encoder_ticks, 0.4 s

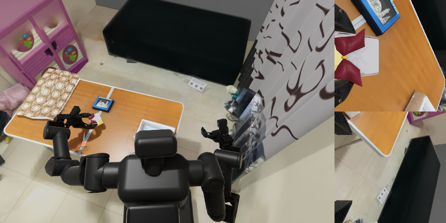R joints 25 -11 -32 -156 -2 71 41, 374 -336 201, 79 19 -58, 25 -97 2, 108. L joints -17 45 2 -60 1 -1 -79, 474 441 75, 39 -63 -67, -86 -51 -1, 80. Camera -190 -34 1293, 52 -2 -85, -1 -100 2
2334,1918,1689,278,2020,2856,2518,108,1850,2562,2075,1370,2056,2034,1149,80

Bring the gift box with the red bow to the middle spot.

2334,1918,1689,278,2020,2856,2518,108,1814,2542,2050,1463,2037,1966,1159,72
